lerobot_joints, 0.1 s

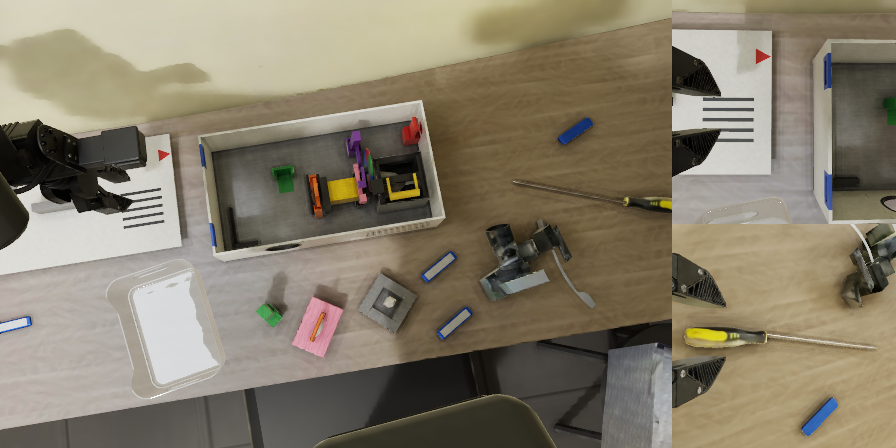R joints 80 -92 -37 -64 -36 -30 56, 309 -556 85, 11 41 -90, 97 -25 0, 46. L joints 69 122 44 -98 32 23 -49, 450 328 119, 0 -15 -99, -100 0 0, 32. Camera 202 34 990, 16 -3 -99, -16 -99 0
{"right_j1.pos": 80.4, "right_j2.pos": -92.3, "right_j3.pos": -37.4, "right_j4.pos": -63.8, "right_j5.pos": -35.7, "right_j6.pos": -29.8, "right_j7.pos": 56.3, "right_grip.pos": 43, "left_j1.pos": 68.7, "left_j2.pos": 122.0, "left_j3.pos": 43.9, "left_j4.pos": -98.2, "left_j5.pos": 31.5, "left_j6.pos": 23.4, "left_j7.pos": -49.1, "left_grip.pos": 29}

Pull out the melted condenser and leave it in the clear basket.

{"right_j1.pos": 80.4, "right_j2.pos": -92.2, "right_j3.pos": -37.4, "right_j4.pos": -63.8, "right_j5.pos": -35.7, "right_j6.pos": -29.8, "right_j7.pos": 56.3, "right_grip.pos": 43, "left_j1.pos": 69.2, "left_j2.pos": 122.8, "left_j3.pos": 45.3, "left_j4.pos": -101.3, "left_j5.pos": 34.5, "left_j6.pos": 26.6, "left_j7.pos": -46.8, "left_grip.pos": 29}
